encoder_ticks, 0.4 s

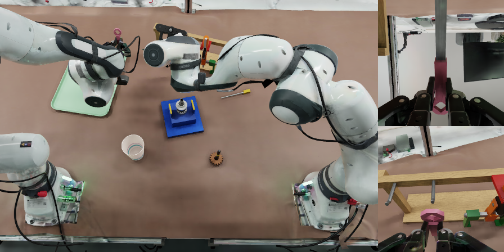R joints 62 43 -8 -80 -49 130 104, 543 63 182, 68 -13 -72, -24 -97 -5, 14. L joints 6 4 -40 -148 143 124 20, 550 294 231, 98 -6 -21, 6 100 1, 13. Camera -262 6 1100, 44 -1 -90, 1 -100 2
2753,2533,1952,1139,1493,3526,3235,14,2117,2091,1594,359,3672,3459,2276,13

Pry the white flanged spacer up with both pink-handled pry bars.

2749,2573,1945,1180,1482,3516,3209,0,2118,2113,1600,353,3714,3465,2251,0
